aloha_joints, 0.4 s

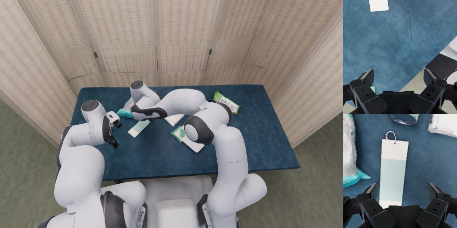R joints 20 39 21 -93 -21 129 41, 550 169 103, 4 -3 -100, -59 -81 0, 83. L joints 11 -37 4 -163 3 126 14, 312 335 228, -1 0 -100, -72 -69 0, 85. Camera -150 39 1165, 56 -4 -83, -4 -100 2
[0.193, -0.639, 0.074, -2.838, 0.060, 2.195, 0.240, 1.00, 0.350, 0.682, 0.375, -1.625, -0.362, 2.252, 0.715, 0.97]

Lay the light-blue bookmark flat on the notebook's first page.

[0.193, -0.639, 0.074, -2.838, 0.060, 2.198, 0.238, 1.00, 0.377, 0.841, 0.353, -1.480, -0.336, 2.259, 0.775, 0.97]
